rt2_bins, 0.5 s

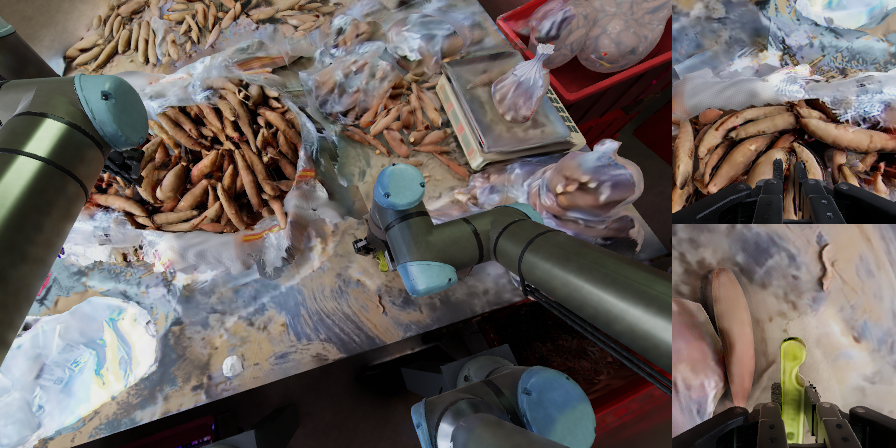R 360 -159 817, -1 0 -100, 1 100 0, 21. L 587 295 1014, -1 0 -100, 36 93 0, 11. Camera 161 -3 1536, 38 -10 -92, -28 -96 -1

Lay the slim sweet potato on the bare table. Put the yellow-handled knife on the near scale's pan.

0 128 128 148 128 128 128 254 128 129 127 128 128 128 255
